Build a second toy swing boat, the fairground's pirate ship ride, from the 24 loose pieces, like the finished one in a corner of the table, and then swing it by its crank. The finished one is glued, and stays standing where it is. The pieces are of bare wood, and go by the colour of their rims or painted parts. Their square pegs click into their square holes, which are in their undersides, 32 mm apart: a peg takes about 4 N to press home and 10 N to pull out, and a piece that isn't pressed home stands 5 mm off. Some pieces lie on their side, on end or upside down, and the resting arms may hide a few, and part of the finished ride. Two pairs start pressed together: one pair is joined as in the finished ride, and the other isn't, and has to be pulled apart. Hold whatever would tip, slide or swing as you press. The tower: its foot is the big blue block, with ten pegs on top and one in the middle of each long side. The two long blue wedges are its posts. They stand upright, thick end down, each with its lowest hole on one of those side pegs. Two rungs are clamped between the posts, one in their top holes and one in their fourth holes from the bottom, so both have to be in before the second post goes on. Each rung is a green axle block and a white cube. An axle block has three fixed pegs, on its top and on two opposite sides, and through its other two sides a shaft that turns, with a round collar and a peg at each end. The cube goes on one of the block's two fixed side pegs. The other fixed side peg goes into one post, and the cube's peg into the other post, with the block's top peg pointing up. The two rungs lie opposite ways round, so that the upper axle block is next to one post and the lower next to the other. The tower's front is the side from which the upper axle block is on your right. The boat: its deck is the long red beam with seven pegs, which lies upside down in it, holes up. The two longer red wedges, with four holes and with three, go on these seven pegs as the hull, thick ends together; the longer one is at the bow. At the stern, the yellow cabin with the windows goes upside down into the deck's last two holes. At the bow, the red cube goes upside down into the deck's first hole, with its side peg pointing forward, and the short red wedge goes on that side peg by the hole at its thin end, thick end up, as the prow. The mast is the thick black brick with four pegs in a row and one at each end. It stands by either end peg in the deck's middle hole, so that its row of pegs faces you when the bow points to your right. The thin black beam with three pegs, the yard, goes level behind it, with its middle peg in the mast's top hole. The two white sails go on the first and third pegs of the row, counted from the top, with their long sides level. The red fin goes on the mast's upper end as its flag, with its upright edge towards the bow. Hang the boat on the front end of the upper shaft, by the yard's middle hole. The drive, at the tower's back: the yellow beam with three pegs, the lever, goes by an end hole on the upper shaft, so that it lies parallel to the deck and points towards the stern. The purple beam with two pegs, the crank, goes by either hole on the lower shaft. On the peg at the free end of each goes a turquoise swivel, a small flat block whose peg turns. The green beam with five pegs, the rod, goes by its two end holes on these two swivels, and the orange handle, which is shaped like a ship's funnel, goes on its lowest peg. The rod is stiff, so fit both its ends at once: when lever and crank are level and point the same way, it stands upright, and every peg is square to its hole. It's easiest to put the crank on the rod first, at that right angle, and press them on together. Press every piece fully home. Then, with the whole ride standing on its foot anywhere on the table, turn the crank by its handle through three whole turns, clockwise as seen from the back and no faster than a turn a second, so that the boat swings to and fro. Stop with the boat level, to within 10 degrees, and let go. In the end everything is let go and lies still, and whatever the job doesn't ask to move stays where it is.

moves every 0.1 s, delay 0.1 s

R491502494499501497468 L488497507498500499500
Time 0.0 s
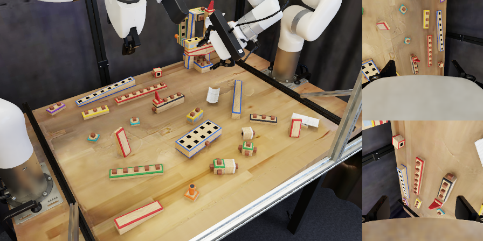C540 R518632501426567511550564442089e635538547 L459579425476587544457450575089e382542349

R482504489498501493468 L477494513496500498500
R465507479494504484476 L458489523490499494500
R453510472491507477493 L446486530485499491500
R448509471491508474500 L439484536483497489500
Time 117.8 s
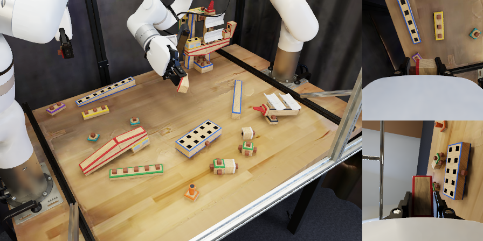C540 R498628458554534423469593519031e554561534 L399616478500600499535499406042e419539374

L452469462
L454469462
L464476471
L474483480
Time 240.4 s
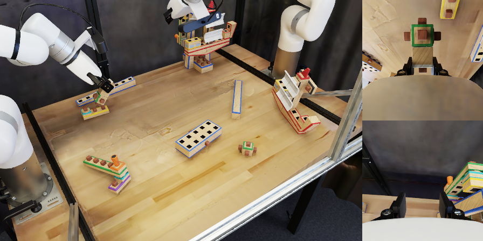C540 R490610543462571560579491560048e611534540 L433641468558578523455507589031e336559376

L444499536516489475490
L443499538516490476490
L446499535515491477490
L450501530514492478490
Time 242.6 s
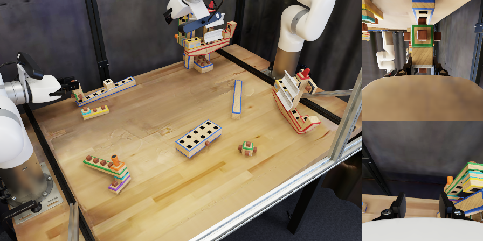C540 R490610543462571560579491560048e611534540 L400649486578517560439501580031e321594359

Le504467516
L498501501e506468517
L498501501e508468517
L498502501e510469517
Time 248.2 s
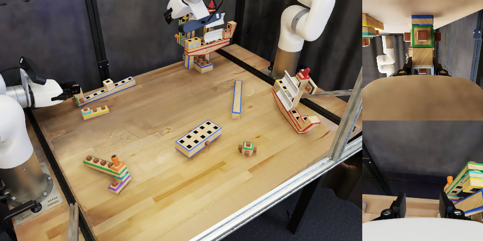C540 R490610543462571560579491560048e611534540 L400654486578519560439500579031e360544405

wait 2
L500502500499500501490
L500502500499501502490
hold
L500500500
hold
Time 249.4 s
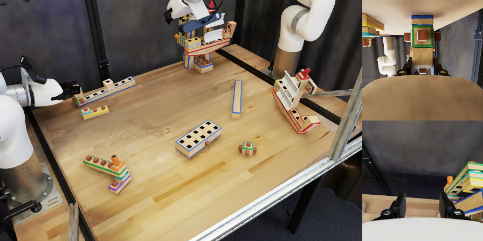C540 R490610543463571560579491560049e611534540 L400653486578521559440500580031e362542405

R514504459499496500505 L505473499498500500490
R518505447499495499500 L510473498495500499490
R521506438499494499500 L521475496490500499490
R520506437498493499500 L529478495486500498490
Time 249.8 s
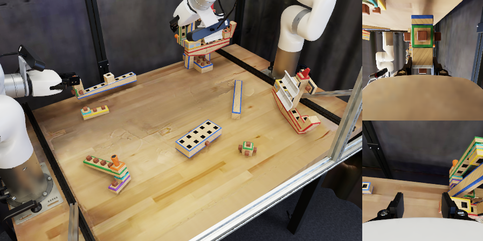C540 R496612526461573557577492563054e611534539 L403643486578523559439507579031e376537398

R520506436498492499500 L534482493483501498490
R520505437498492499500 L532484494481500498490
R521506436498492499500 L530485495481499499490
R521505437498492500500 L528485495480498499490
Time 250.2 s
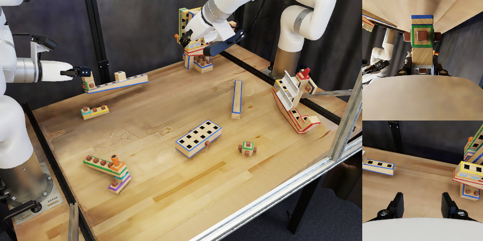C540 R505615500457575550570493571055e609534535 L415635484578534552438532572031e398534387

R521506437498491500500 L527486496480498499490
R521506437498491499500 L526486496481498499490
R522506436499492499500 L524486497480497499490
R522506435499493500500 L523486498480496500490
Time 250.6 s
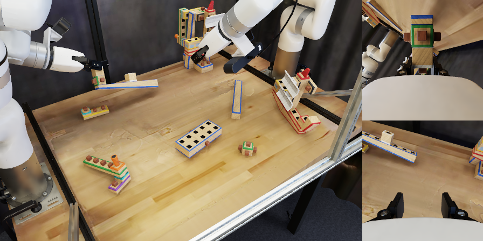C540 R514618475452576544562494578055e604535529 L426630482578547542437556554031e413537376

R521506437498494500500 L523486498481496500490
R519506441498495500500 L524486497481496500490
R510509458499496500500 L523486498481495501490
R504513474 L523486499481495501490
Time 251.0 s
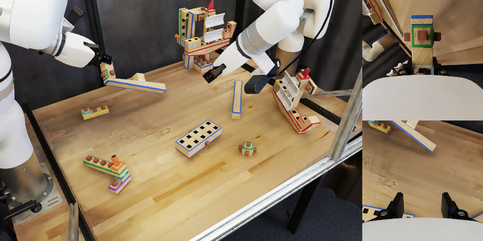C540 R522621451449577539556495583055e597537519 L435625480575558532434570528031e419540370

R494517494 L523486498481494501490
R489519504 L523485498481494501490
R492512508 L523485498482494502490
R497504505 L522486499482494502490
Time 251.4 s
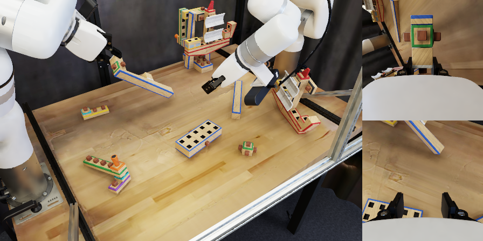C540 R520626448448577537555496584055e594539516 L443621479572566521432573502031e421541368

R500500499 L523486498481493503490
L524485499481493503490
L527483498482493503490
L527483498482492503490
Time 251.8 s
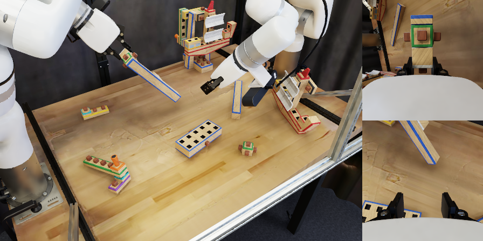C540 R520628449449577538555495583055e594539516 L452616477567573508431567472031e421541369

L528483497482493504490
L528484497482493505490
L528484496483492505490
L528484495483492505490
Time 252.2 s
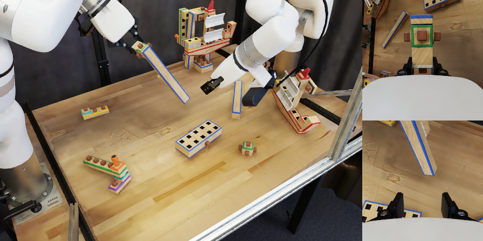C540 R520628449449577538555495583055e594539516 L464609475562578493434547442031e420540375

L527485494483492506490
L527485494483492506490
L530484492484493507490
L532483491485493506490
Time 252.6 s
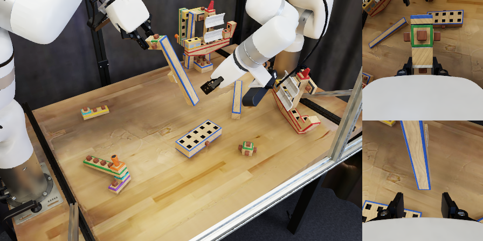C540 R520628449449577538555495583055e594539516 L474604472556580480441522422031e419539381

L531485491489495505490
L525489493492497504490
L514494497496499502490
L505498499
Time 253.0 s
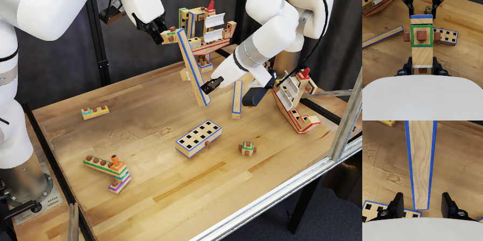C540 R520628449449577538555495583055e593539516 L484599469552580471446505416031e421540386

hold
hold
R495508504
R489517508500499500500
R487521513
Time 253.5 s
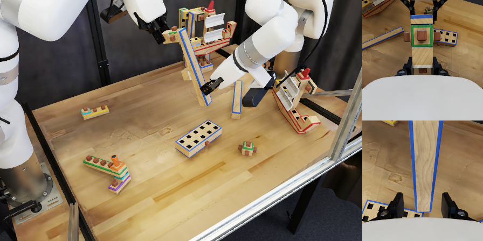C540 R518629449448577537554496584055e593540516 L485598469552580471446505416031e421540387

R488520513500500500500
R492515508
R495511507
R497505504500500500460
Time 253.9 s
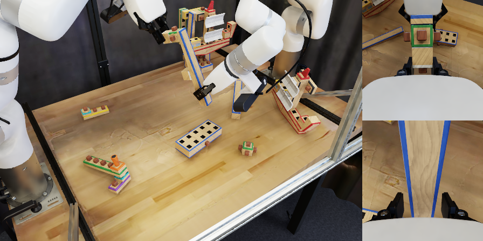C540 R514636452448577536554497584055e591540516 L485598469552580471446505416031e421540387

R499502503500500500460
R500500502501500500460
R500500501501500500469
R499500500500500500469
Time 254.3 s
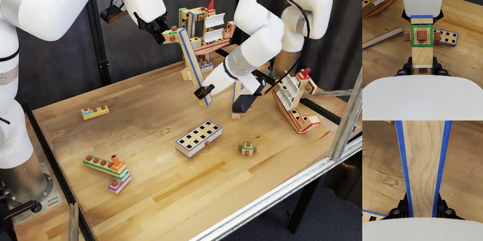C540 R514637453448577536554496584031e591540516 L485598469552580471446505416031e421540387

R499500500500500500469
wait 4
L500500500500500500519
L500500500500500500519
L500500500500500500516
L500500500500500500505
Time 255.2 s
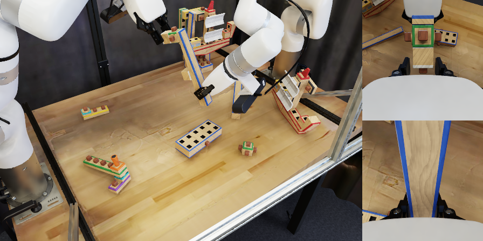C540 R514637453448577537553496584031e591540515 L485598469552580471446504416044e421540387

hold
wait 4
L494491504
L488482507
L475477499499497502524
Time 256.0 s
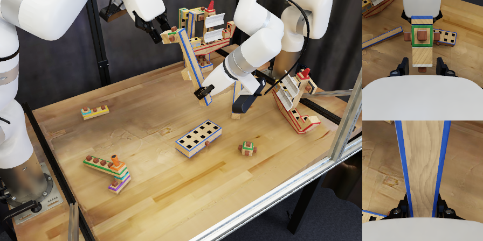C540 R514637453448577537553496584031e591540516 L484596470552580470446504416048e421540387

L465476488498495506524
R502490508 L464488475494490512517
R503480516 L466500467492486518500
R504463529 L488524460492484521500
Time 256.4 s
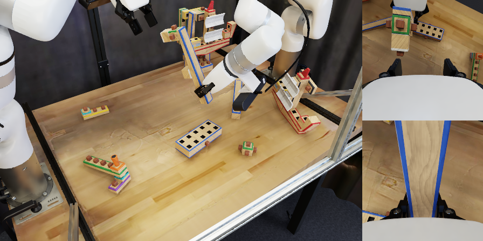C540 R514635455448577537553496585031e593539518 L471590462544585469455491411072e420540380

R506453539 L506541459492482522500
R506446544 L517553456492481525500
R506447545 L521554460493480526500
R506446545 L523555459494480527500
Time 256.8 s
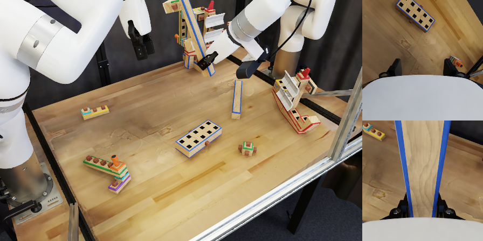C540 R516616470448577536553495585031e608534531 L474606445522592468490470405072e434550366

R506446545 L523554460496480527500
R506446545 L523554460498480527500
R506446544 L523554460499481527500
R506446544 L527554463501482526500
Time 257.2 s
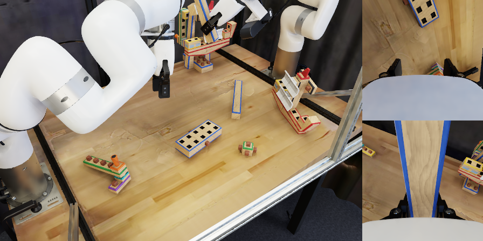C540 R519594489448577537553495585031e623535544 L483628428496594466534469411072e446565357

R506445543 L531553467502483524500
R506446543 L538544489503485523500
R505447541 L544534509504486523500
R504458532 L539525518503491515500
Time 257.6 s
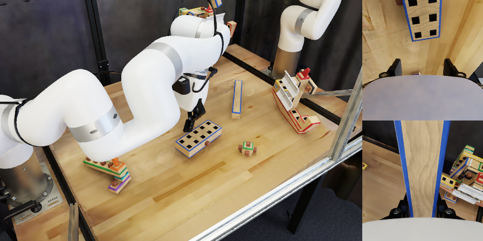C540 R522575505448577537553494585031e633538553 L495646419475590464562487423072e454579357

R503469522 L532520516502498508500
R502485510 L512519506501499504500
R500495503 L498522495
L495514493
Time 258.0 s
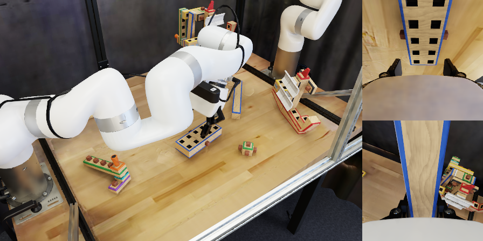C540 R523562515448577536553496584031e636540556 L507656424465587465571500429072e461588373

L496505498
hold
hold
hold
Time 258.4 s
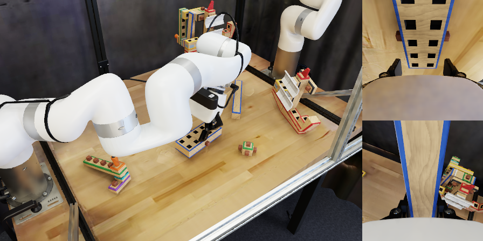C540 R523562515448577537553496584031e636540556 L505658423465587465571500429072e461588371

Le496486503
Le493472508
L502499496e490467512
L502500495e489469514
L502501495e488470517
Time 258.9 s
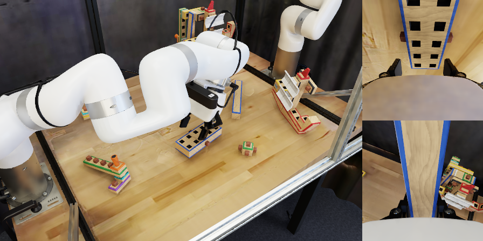C540 R523562515448577537553496584031e636540556 L505658424464587466571502430072e458579374

L502501495e487472519
L501500494e486474521
L501500494e485476523
L502500494e485479525
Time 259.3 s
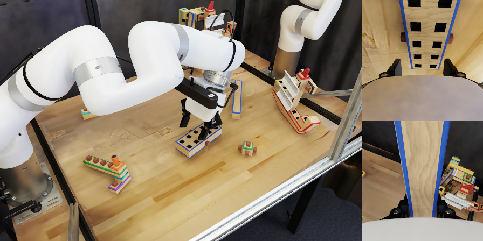C540 R523562515448577537553496584031e636540556 L505658425464587466571502430072e453568382

L502500494e485482527
L502499494e484484529
L502499493e484487530
L503499493e484490530
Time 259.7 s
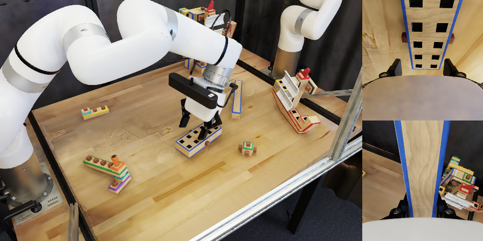C540 R523562515448577537553496584031e636540556 L505659425464587466571502430072e448561392

L502499493e484493531
L503499493
L503499493
L501500497
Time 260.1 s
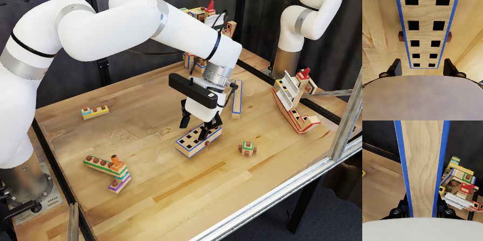C540 R523562515448577537553496584031e636540556 L505658423465587465571500430072e442558403

hold
hold
L495511496
L491521492
L487526488
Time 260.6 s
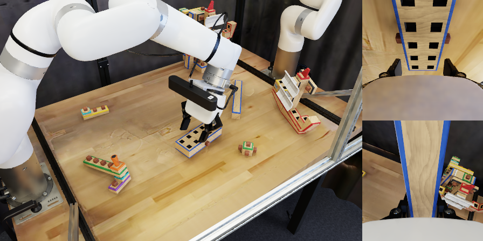C540 R523562515448577537553496584031e636540556 L505661423466587465571500430072e442558403

L487524487500501501500
L490517490
L493511493
L498505498500501500460
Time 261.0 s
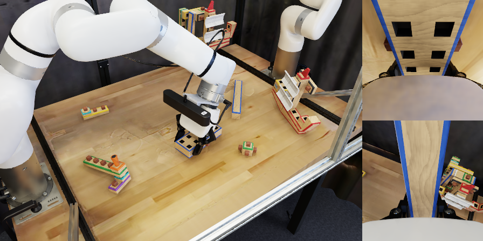C540 R523562515448577537553496584031e636540556 L501669419464587465570500429072e442557401

L499501499499501500460
L500500499500500500460
L500500500500499500460
L500500500500500500460
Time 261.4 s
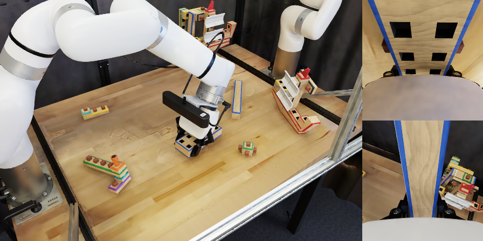C540 R523562515448577537553496584031e636540556 L500670418464587465570500429063e442558401

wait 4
R497500494498504503490 L500488500
R493500489496508505490 L500476500
R493502486494512508490 L504462514499500493490
R495503486492516511490 L505455528497500488490
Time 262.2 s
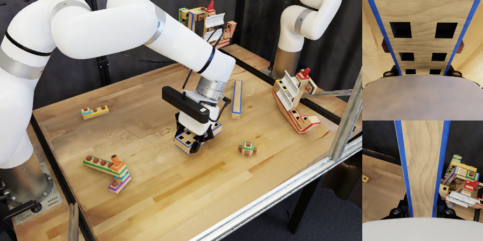C540 R522563513447576537559501581031e635539554 L500666418464586465570500429063e440556401

R498507483492517512490 L505451545495499478490
R499511481492517513490 L507452553494500470490
R500515478491517514490 L503451556493499466490
R501517477491517514490 L504453554493499464490
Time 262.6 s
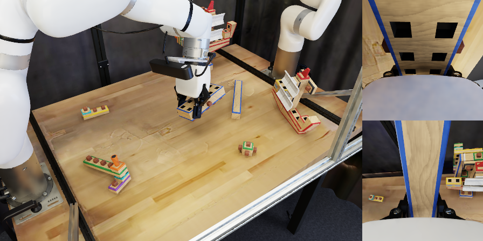C540 R520565505443570542577528557031e634538549 L504644436497590457562468428063e427547405

R502517478491516513490 L502453555495498467490
R502517479491516514490 L503453554496498470490
R502515482491516514490 L503463543497499479490
R502514483490515514490 L501474533499499488490
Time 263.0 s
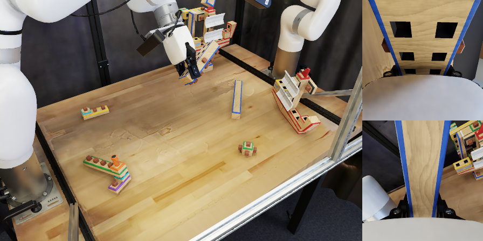C540 R520572497440564548580553529031e632537544 L506625457538578450539437433063e417544410

R502512484490515515490 L503488515500499495490
R502512485490514515490 L501495506
R502512484490514516490
R502512485489514516490
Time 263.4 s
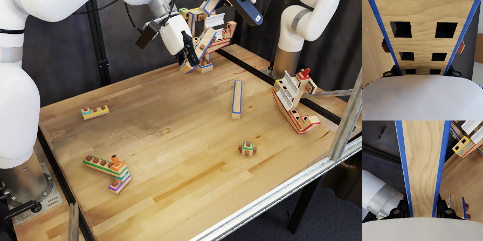C540 R521576491438559551570571504031e630536540 L506621463544575450536434434064e416545413

R502513484489513515490
R502511485489513516490
R502511484489512517490
R502512484489511517490
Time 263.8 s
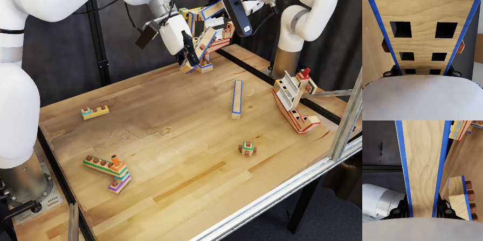C540 R521581485435551556544586473031e624535535 L506621463544574450536434434064e416545413

R502513484488511516490
R502513484488511516490
R502512483488511517490
R503513482488510517490
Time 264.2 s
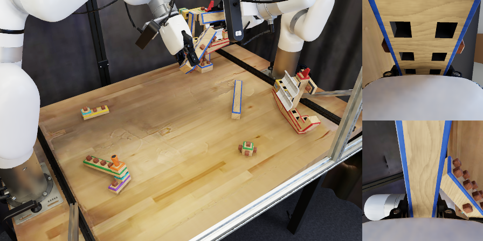C540 R522585480433543560512586451031e616534530 L506621463544574450536434434064e416545413

R503514481488509517490
R502515481488509517490
R503517479487508517490
R503518478487508517490
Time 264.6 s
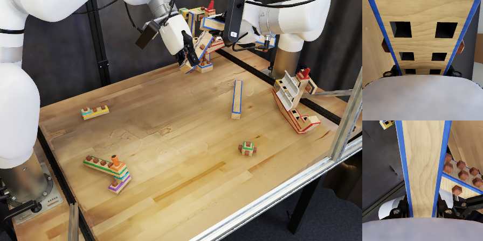C540 R522590473431535563480574436031e603536525 L506621463544574450536434434064e416545413

R503520477487508517490
R503522475487507516490
R501520482491505512490
R499518490494503508490
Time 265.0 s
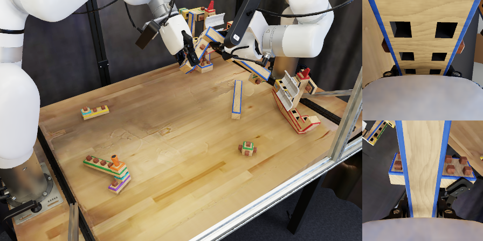C540 R523597464429529565455552427031e590540516 L506621463544574450536434434064e416545413

R495517504497502504490
R493517512
R495509511
R499502505
